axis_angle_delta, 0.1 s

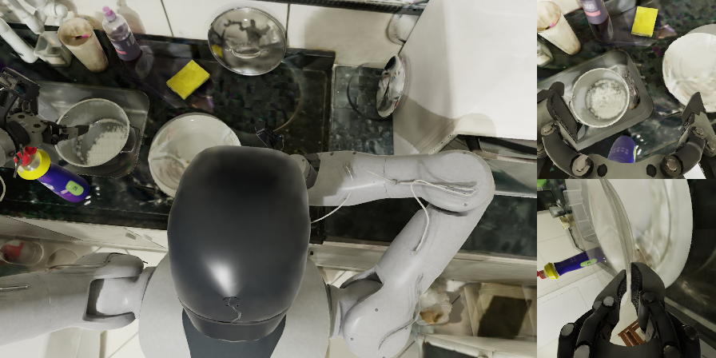R 332 84 95, 28 76 -59, -20 -56 -81, 4. L 361 441 267, 75 -30 -59, -40 -92 -4, 120. Camera 18 -44 1008, 30 2 -95, 10 -100 1

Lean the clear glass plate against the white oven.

right position: 0.1 0.2 0.5; rotation: 0.92 -0.38 0.00 0.9; gripper: 0.0
left position: 0.0 0.0 0.0; rotation: -0.36 0.87 0.33 0.1; gripper: 12.0
